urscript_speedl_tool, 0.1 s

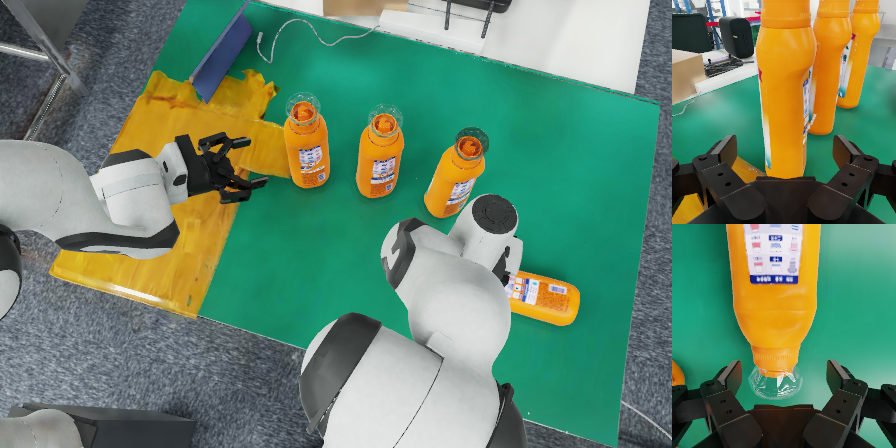R 234 1138 288, -1 100 -2, -27 -2 -96, 76. L -161 1059 496, 86 33 39, 41 1 -91, 85. Camera 1223, 0 95 32, 100 0 0

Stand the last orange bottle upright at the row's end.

speedl(in_tool([0.001, -0.002, 0.094, 0.00, 0.00, 0.00]), a=5) # right
rq_move(28) # right
speedl(in_tool([0.000, 0.000, 0.000, 0.00, 0.00, 0.00]), a=5) # left
rq_move(0) # left
